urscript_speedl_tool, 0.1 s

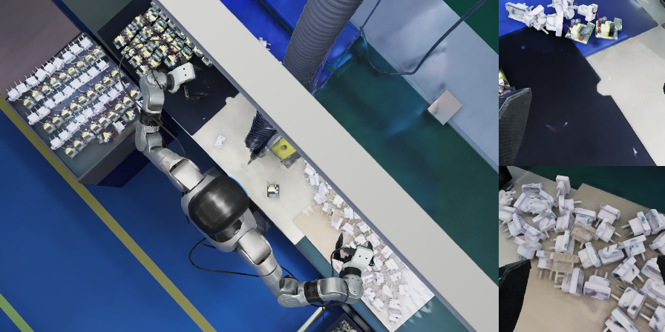R 330 1321 -118, 23 58 78, 95 4 -31, 82. L -149 1339 384, 80 58 16, 24 -6 -97, 82. Camera 1514, 0 100 8, 100 0 0

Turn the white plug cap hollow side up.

speedl(in_tool([0.000, 0.000, 0.000, 0.00, 0.00, 0.00]), a=5) # right
rq_move(0) # right
speedl(in_tool([-0.087, 0.067, 0.068, -0.32, 0.15, 0.24]), a=5) # left
rq_move(24) # left
